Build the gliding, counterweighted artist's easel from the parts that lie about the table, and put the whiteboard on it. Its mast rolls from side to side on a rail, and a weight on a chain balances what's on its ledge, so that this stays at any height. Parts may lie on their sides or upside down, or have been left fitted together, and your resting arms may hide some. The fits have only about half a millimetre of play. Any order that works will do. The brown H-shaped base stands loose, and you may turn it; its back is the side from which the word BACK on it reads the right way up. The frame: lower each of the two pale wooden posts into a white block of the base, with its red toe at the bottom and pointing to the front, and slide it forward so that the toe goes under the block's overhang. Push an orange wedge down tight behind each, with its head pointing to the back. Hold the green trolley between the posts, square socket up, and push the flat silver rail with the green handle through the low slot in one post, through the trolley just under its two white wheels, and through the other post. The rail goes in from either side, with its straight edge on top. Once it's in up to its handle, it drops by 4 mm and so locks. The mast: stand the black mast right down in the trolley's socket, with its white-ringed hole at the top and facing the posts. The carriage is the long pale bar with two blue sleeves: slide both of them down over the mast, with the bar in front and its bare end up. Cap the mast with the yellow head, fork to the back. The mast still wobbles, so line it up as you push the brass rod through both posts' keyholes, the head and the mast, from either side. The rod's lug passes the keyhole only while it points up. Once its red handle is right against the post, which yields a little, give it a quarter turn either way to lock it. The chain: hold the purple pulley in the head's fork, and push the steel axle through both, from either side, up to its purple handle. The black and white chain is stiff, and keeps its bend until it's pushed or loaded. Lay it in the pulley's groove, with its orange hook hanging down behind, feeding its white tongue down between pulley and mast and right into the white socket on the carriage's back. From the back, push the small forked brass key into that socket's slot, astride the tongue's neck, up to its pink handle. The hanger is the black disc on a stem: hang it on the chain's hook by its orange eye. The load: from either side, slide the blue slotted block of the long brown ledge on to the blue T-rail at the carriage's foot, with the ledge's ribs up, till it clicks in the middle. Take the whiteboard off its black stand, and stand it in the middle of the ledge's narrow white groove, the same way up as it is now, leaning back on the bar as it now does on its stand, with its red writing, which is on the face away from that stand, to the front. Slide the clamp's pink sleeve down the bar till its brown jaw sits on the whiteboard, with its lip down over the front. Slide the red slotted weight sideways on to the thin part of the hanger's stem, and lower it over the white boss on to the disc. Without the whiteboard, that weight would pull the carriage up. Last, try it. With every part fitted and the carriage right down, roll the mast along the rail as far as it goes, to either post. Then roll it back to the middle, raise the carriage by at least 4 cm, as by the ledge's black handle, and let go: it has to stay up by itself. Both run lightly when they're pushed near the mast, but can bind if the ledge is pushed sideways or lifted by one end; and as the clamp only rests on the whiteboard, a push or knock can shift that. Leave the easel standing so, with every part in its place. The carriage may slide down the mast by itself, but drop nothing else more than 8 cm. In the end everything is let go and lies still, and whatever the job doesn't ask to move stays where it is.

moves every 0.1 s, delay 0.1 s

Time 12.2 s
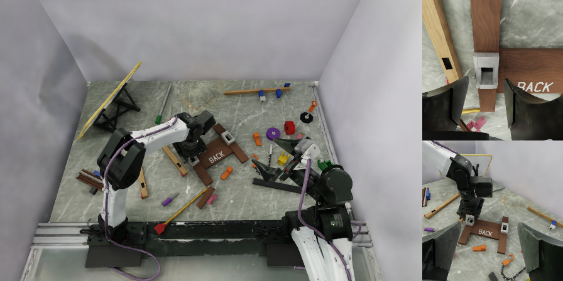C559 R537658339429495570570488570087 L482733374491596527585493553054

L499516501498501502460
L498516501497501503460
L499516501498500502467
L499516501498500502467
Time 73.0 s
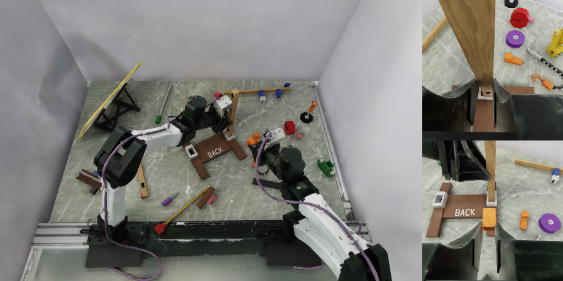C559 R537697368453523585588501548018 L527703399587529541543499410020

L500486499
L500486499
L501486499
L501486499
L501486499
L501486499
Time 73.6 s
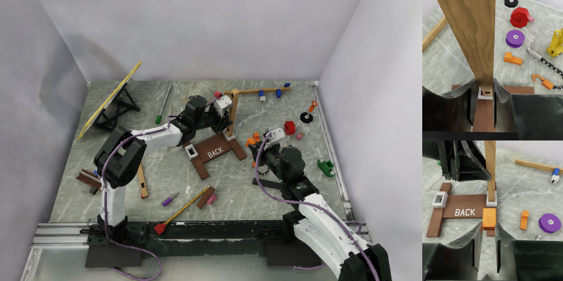C559 R537697368453523585588501548018 L527703399586530541543499410020

L501486499
L501487499
L501487499
L501487500502501498490
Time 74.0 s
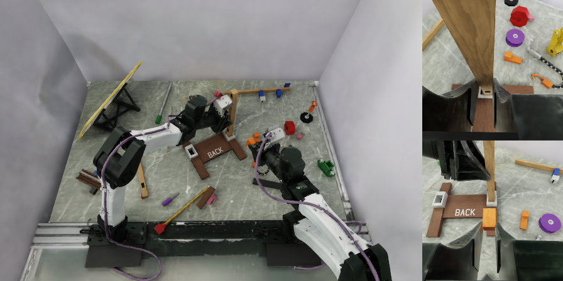C559 R537697368453523585588501548018 L526703399586531540543499410020

L502488501502501497490
L502489501503501497490
L503489501503501497490
L503489501503501497490
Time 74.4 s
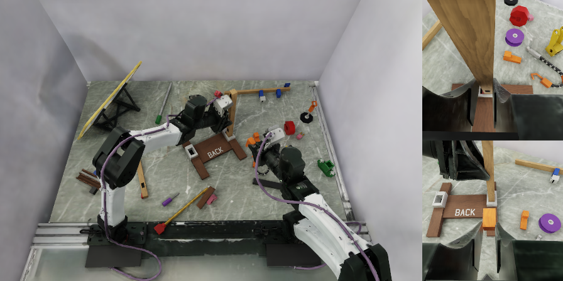C559 R537697368453523585588501548018 L526703399586531540543498410020

L503489501503501497490
L503489501503501497490
L503489501503501497490
L503489501503501497490
L502489501503501497490
L503491502503500497490
L502493502502500498490
L502495503
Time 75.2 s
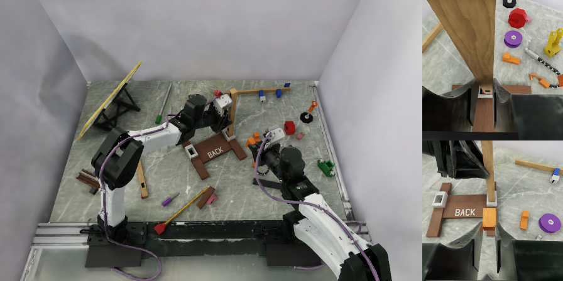C559 R537697368453523585588501548018 L526701398587530540542499409020

L502496503
L502496503
L502496503
L502496503
L502496503
L502496503
L502496503
L502496503
L502496503
L502496503
L502496503
L502496503
L502496503
L502496503
L502496503
L502497503
L502498502
L501499502
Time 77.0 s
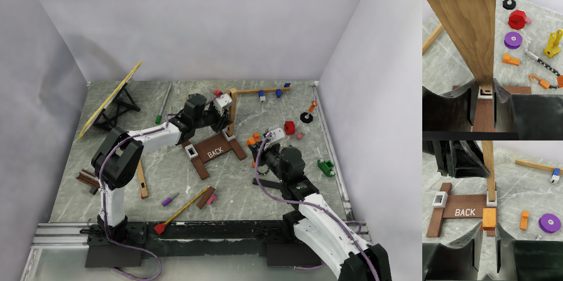C559 R537697368453523585588501548018 L527700399587529540542499409020

L501499502
L501499502
L501499502
L501499502
L501499502
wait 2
L501502501
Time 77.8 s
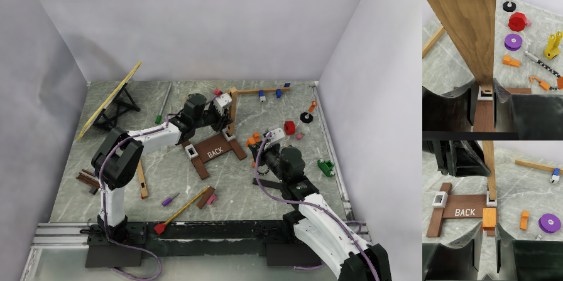C559 R537697368453523585588501548018 L527699399587528540542500409020

L501502501
L501502501
L500503501
L500504501
L500504501
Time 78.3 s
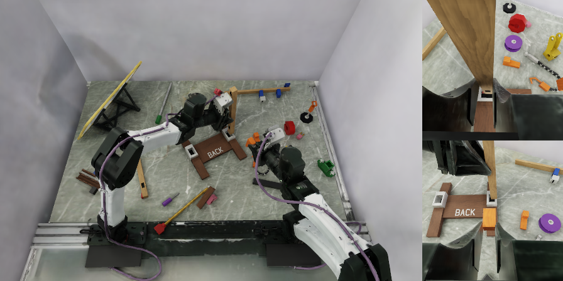C559 R537697368453523585588501548018 L527699399587528540542500409020

L500504501
L500504501
L500505500
L500505500
L500505500
L500505500
L500505500
L500505500
L499505501
L500505501
L500505501
L500505500
L500505500
L500506500
L500506500
L499506501
L499505501
L499506501
L500505500
L500505500
L500505500
L500506500
L499506501
L499505501
L499505501
L500506500
L500506500
L500505500
L500505500
L500505500
L500505500
L500505500
L500505500
L500505500
L500505500
L499505501
L499505501
L499505501
L500505500
L500505500
L500505500
L499504501
L499504500
L499503501
L500503500
L500503500
L500504500
L499504500
L499504501
L499503501
L499504500
L500503500
L499504499
L498504499
L498503499
L498504499
L499504499
L499503499
L499504499
L498504499
L498504499
L498504499
L499503499
L499504499
L499503499
L499503499
L498504499
L498504499
L499504499
L499504499
L499504499
L498504499
L499504499
L499504499
L499503499
L499503499
L499503499
L499504498
L499503499
L499503499
L498503499
L498503499
L499503499
L499504499
L499503499
L499504499
L499503499
L499504499
L498503499
L498504499
L499503499
L499504498
L499503499
L498504499
L498503499
L499503499
L499504499
L499503499
L499503499
L499504499
L499503499
L499503499
L499503499
L499503499
L499503499
L499503499
L499503499
L498503499
L498503499
L499506499
L499508499
L499510500
L499512501
L499514501
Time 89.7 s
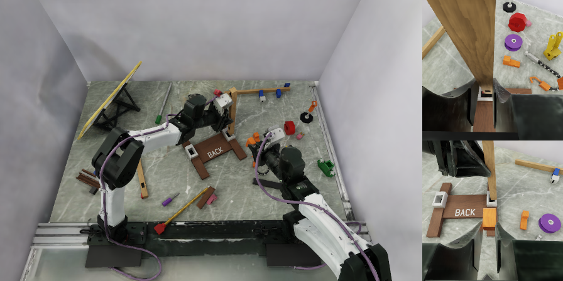C559 R537697368453523585588501548018 L527700399587528540542500409020

L500516500
L499515500
L499518500
L498519500
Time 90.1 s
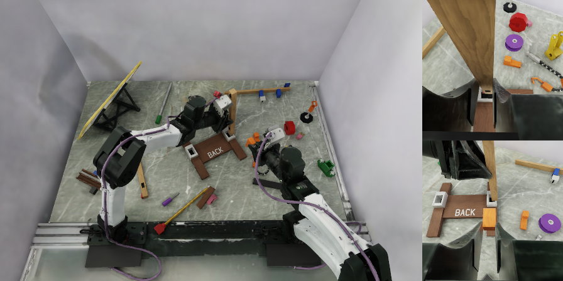C559 R537697368453523585588501548018 L527701399588525541542501409020

L498522499
L497525499497500503490
L497527498497500503490
L496527498496500504490
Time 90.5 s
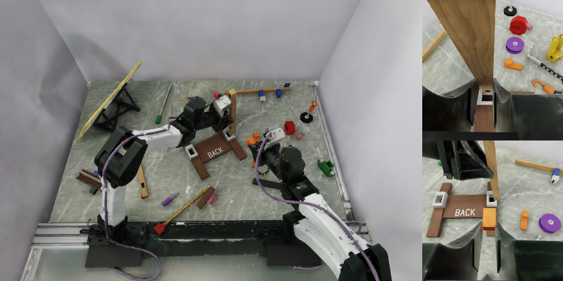C559 R537697368453523585588501548018 L528701400588522541542502409020

L496527497495500505490
L495527497495500505490
L495528497494500505490
L495528496494500505490
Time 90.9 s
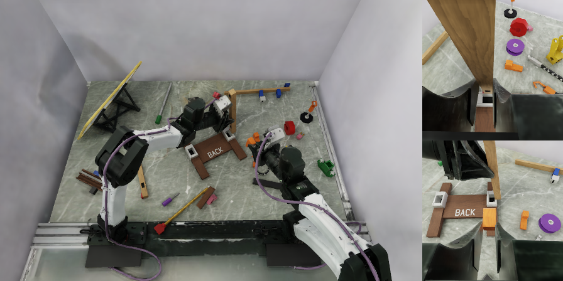C559 R537697368453523585588501548018 L528701400588521542542502409020

L495528496494500506490
L495528496494500506490
L495528496494500506490
L495528496494500506490
L495528496494500506490
L495528496494500506490
L495528496494500506490
L495527496494500506490
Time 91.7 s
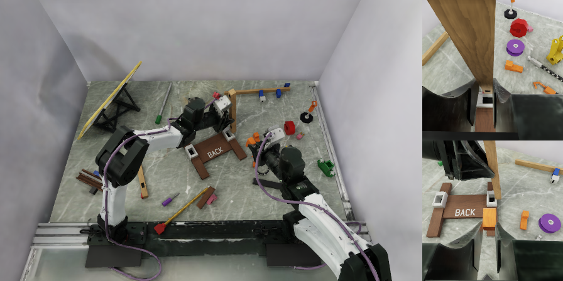C559 R537697368453523585588501548018 L528701400588521542542502409020

L494527496494500506490
L495521496495500505490
L496515497496500504490
L497510498497500503490
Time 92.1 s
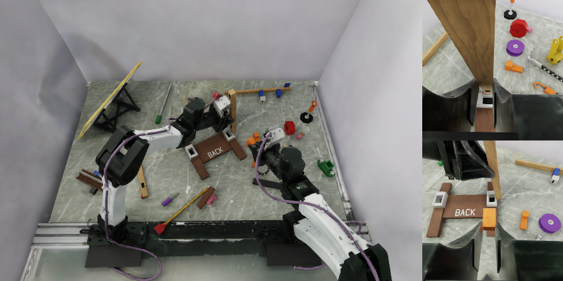C559 R537697368453523585588501548018 L528701400589520542542502409020

L498504499498500502490
L499499499
L499493499499500501490
L498490498497500503490
L497487496496500504490
L496485495495500505490
L495483493494500506490
L495483493495500505490
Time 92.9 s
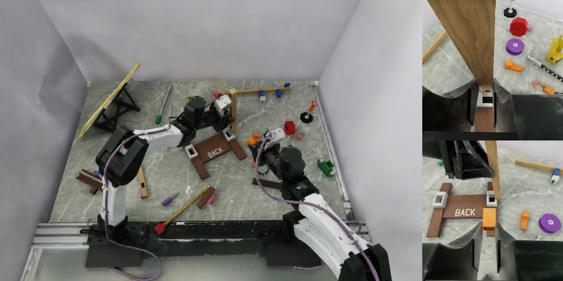C559 R537697368453523585588501548018 L528701400588524541542501409020

L495483493497500503490
L496483495
L497483496
L497483496
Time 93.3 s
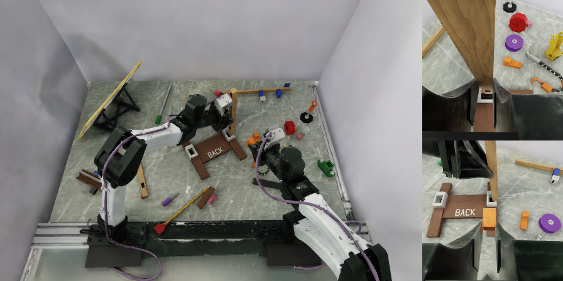C559 R537697368453523585588501548018 L528701400588527540542499409020

L497482496
L497483496
L497483496
L497483496
L497483496
L497483496
L498483497
L500483499
L502483501503500498490
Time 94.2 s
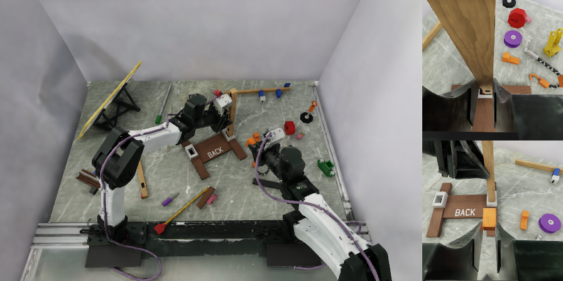C559 R537697368453523585588501548018 L526702399586531540542498409020

L503482502504500497490
L503482502504500497490
L503482503504500497490
L503482503504500497490
L503482503504500497490
L503482503504500497490
L503482503504500497490
L502482503504500497490
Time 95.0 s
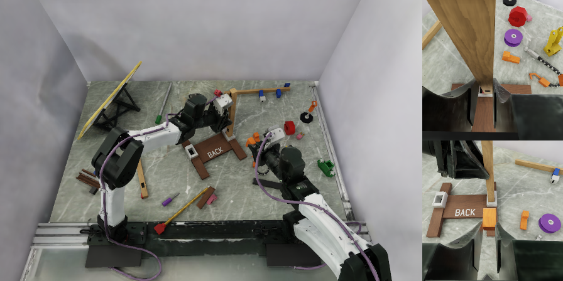C559 R537697368453523585588501548018 L526702399586532539542497409020

L502483503504500497490
L503484503504500497490
L504484504504500496490
L504484504504500496490
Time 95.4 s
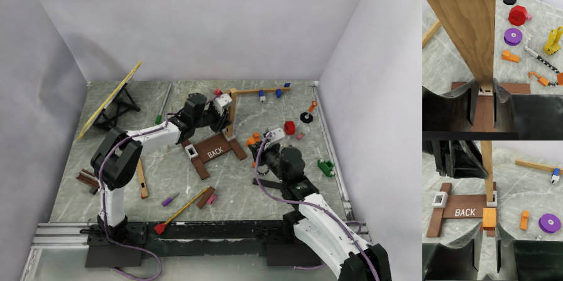C559 R537697368453523585588501548018 L526701398586533539543497410020

L504484505505500496490
L504485504505500497490
L504486504504500497490
L504486504504500498490
L504487504504500498490
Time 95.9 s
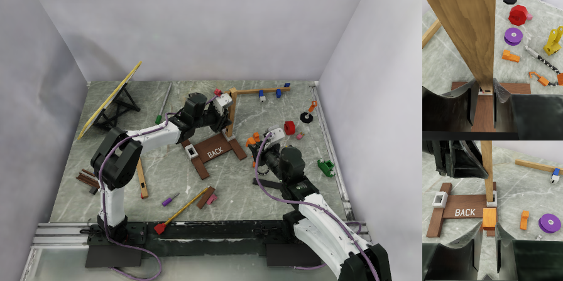C559 R537697368453523585588501548018 L526701398586533540543497410020

L504487504504500498490
L504488503504500498490
L504489503504500499490
L505490503503500499490
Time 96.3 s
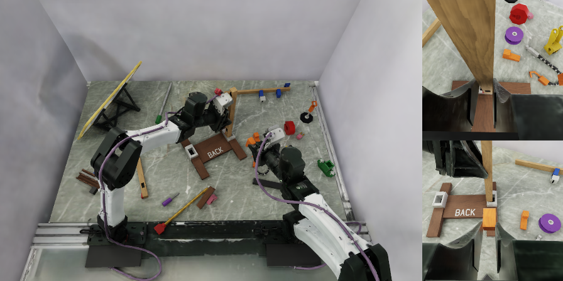C559 R537697368453523585588501548018 L525701399585535540544497410020

L505492502504501499490
L505494502504501499490
L506494502504501498490
L506493502504501498490
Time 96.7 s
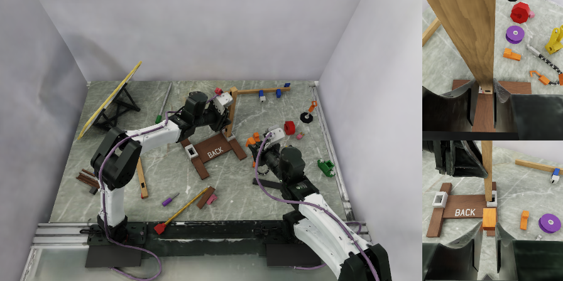C559 R537697368453523585588501548018 L525701399584536540544497410020

L506493502504501498490
L506493502504501498490
L506493502504501498490
L506493502504501498490
L505494502504501498490
L505494501503501498490
L505494502503501498490
L505494502503501498490
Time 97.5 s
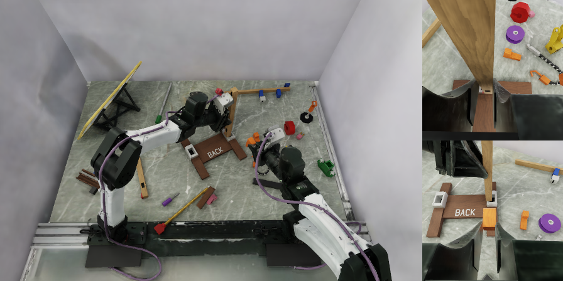C559 R537697368453523585588501548018 L525701399584536540544498410020

L504494502503501498490
L504494502502501498490
L504495502502501498490
L504495502502500498490
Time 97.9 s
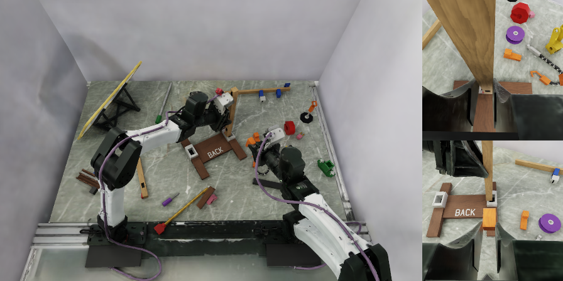C559 R537697368453523585588501548018 L526701399585535540543498410020

L504496501
L504497501
L504497501
L503497501
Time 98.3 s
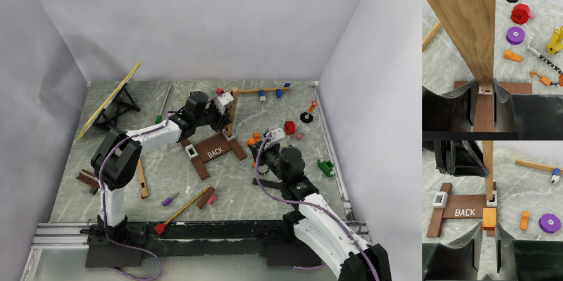C559 R537697368453523585588501548018 L526701399584535541544499410020

L503497501
L503497501
L503497501
L503497501
L503497501
L503497501
L502498501
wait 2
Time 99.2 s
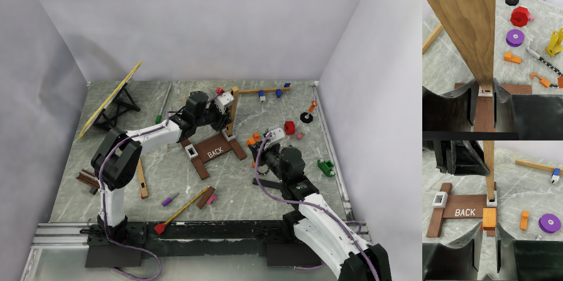C559 R537697368453523585588501548018 L526699399585534541544500410020

hold
hold
hold
hold
L500502500
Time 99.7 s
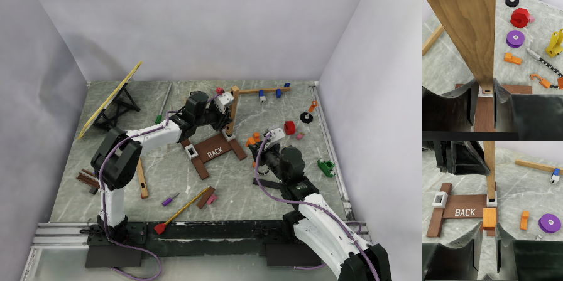C559 R537697368453523585588501548018 L527699399585533541543500410020

L500502500
L500502500
L500502500
L500502500
L500502500
L500502500
L500502500
L500502500
L500502500
L500502499
L500502500
L500502500
L500502500
L500502500
L500502500
L500502500
L500502500
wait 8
L500503500
L500506500
L500508500
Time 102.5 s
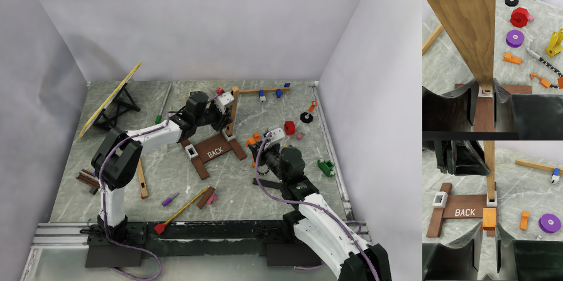C559 R537697368453523585588501548018 L527700399585533541543500410020

L499510500
L499511500
L498514500
L498517500
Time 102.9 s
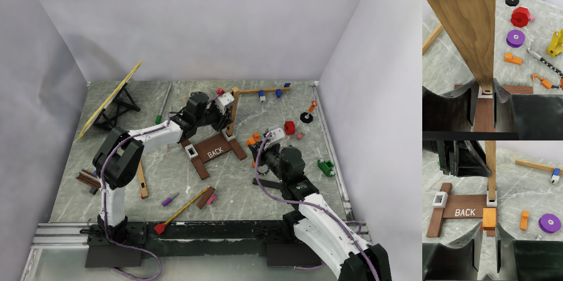C559 R537697368453523585588501548018 L527701400585532541543500410020

L497520499
L496520499
L495522498
L494525498498500502490
